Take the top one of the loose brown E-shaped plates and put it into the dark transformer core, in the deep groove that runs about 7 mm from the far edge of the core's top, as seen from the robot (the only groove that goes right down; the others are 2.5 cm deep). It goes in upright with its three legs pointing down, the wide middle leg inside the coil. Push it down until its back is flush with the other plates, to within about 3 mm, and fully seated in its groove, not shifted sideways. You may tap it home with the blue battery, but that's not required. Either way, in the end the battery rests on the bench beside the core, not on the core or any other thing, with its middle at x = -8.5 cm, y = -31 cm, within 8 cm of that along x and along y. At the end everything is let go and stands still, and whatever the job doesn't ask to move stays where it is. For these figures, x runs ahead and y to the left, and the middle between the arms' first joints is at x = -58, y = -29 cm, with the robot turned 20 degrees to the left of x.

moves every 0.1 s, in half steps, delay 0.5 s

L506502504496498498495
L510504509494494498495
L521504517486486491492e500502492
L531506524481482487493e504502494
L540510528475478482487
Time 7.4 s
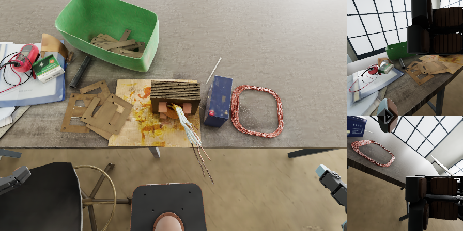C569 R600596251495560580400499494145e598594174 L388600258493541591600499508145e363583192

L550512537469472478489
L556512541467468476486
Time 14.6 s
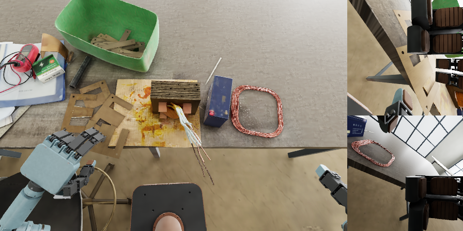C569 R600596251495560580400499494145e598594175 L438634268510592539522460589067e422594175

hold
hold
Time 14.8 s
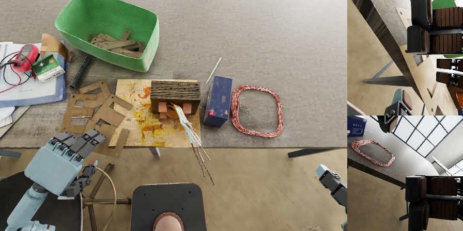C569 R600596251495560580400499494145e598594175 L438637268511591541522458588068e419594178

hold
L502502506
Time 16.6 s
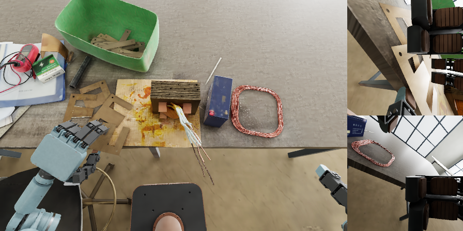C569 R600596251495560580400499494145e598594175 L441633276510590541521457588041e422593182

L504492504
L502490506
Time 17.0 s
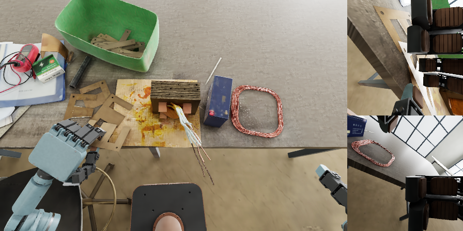C569 R600596251495560580400499494145e598594175 L442630276510590541521457588008e424592180

L502480502
L500474500
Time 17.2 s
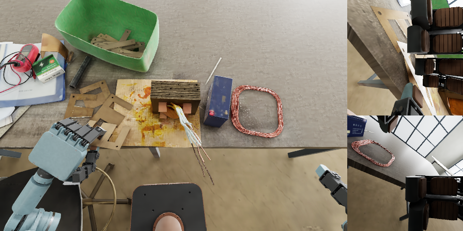C569 R600596251495560580400499494145e598594175 L443629277511590541521457588005e425592180

L500474498
L500478498
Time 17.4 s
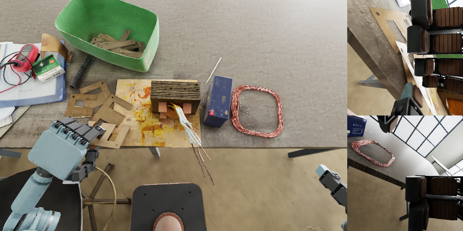C569 R600596251495560580400499494145e598594175 L443627278511590541521457588003e425592180

L500480498
L500488498
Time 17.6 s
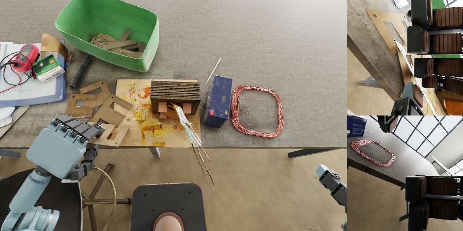C569 R600596251495560580400499494145e598594175 L443625278511590541521457588002e426592180

hold
hold
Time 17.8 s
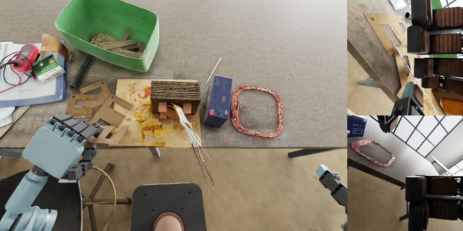C569 R600596251495560580400499494145e598594175 L443622278511590541521457588001e427592178

hold
L502492502
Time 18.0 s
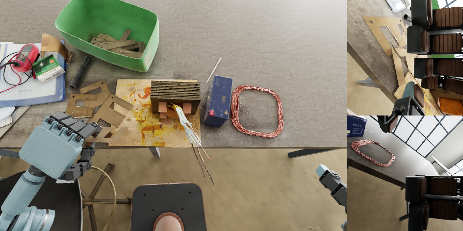C569 R600596251495560580400499494145e598594175 L443620278511590541521457588001e428591178

L502484502
L510468507494500502500
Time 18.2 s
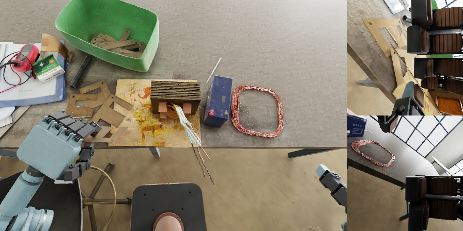C569 R600596251495560580400499494145e598594175 L443620277511590541521457588001e428591177

L517454513490500503500
L527436526486500503500
L534426534480502503500
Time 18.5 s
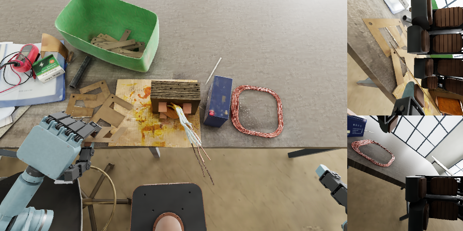C569 R600596251495560580400499494145e598594175 L443619278511591541521457588001e429591177

L533422548476502507500e502494528
L533422560471502508500e489496553
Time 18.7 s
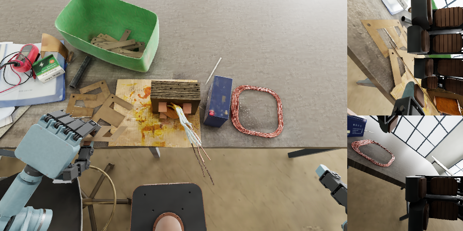C569 R600596251495560580400499494145e598594175 L444616278511592538521460589001e430590177

L530424570469502510500
L525428580469502510500
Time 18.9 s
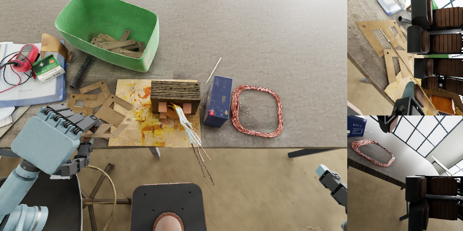C569 R600596251495560580400499494145e598594175 L448609281511595530522469592000e434589177

L527432580471502508500
L534436574472504506500e491440618
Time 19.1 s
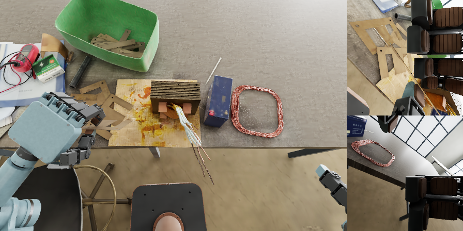C569 R600596251495560580400499494145e598594175 L452602285511597521523477594000e434588180

L546452561476504507500e493442592
L551466551482502507500
